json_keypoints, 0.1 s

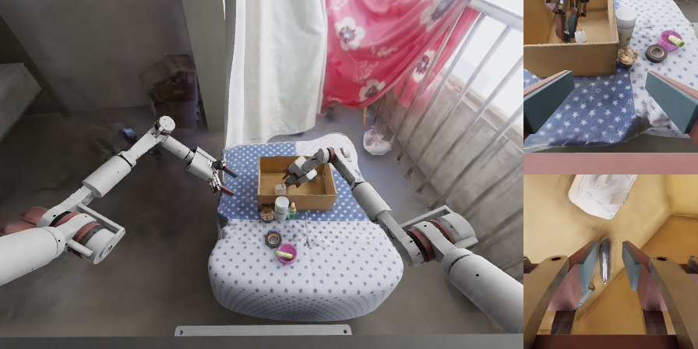R 798 -112 35, 42 24 -87, 60 65 47, 28. L 691 99 135, -7 -71 -70, -100 9 1, 78. Base. Camera 115 0 848, 66 0 -75, -1 -100 0
{"right": {"points": [747.3, -140.8, 139.4, 783.5, -127.4, 23.2, 812.6, -96.1, 45.9]}, "left": {"points": [699.8, 184.2, 219.1, 642.7, 103.5, 135.4, 739.9, 94.7, 134.4]}, "base": [0.0, 0.0, 0.000]}

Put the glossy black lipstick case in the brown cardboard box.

{"right": {"points": [744.6, -140.3, 161.1, 781.8, -126.2, 45.3, 811.0, -94.5, 69.0]}, "left": {"points": [699.7, 184.5, 218.9, 642.7, 103.5, 135.4, 739.9, 94.9, 134.5]}, "base": [-0.2, -0.1, 0.000]}
